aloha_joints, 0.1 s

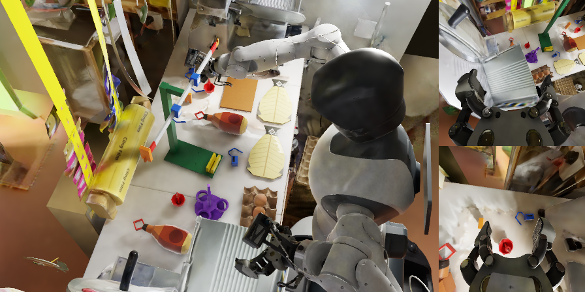R joints 16 -31 -16 -87 -11 29 35, 638 -401 112, 80 -17 -57, 1 -95 30, 94. L joints -12 34 -55 -130 -41 7 -77, 254 348 399, 78 -22 -58, -26 -97 2, 121. Camera 239 700 1335, 14 -53 -84, -97 -26 1
[-0.218, 0.594, -0.954, -2.270, -0.717, 0.117, -1.335, 1.00, 0.287, -0.532, -0.283, -1.522, -0.194, 0.498, 0.610, 0.78]

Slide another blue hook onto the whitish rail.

[-0.218, 0.594, -0.954, -2.270, -0.717, 0.117, -1.335, 1.00, 0.243, -0.596, -0.247, -1.357, -0.086, 0.457, 0.609, 0.79]
